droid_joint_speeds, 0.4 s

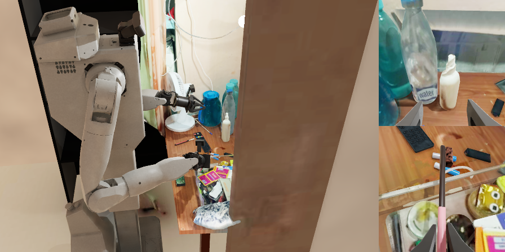R joints 15 -18 16 112 23 -21 49, 426 -37 80, 42 68 -60, 90 -40 18, 10. L joints -29 20 -4 -132 22 27 -19, 456 244 231, 95 1 -31, 1 -100 1, 41. Camera 144 -1528 1330, 11 82 -56, 99 -13 0

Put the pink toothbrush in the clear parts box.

[-0.07, -0.28, -0.18, -0.14, -0.35, 0.20, 0.53, 1.00, 0.00, 0.00, 0.00, 0.00, 0.00, 0.00, 0.00, 0.54]
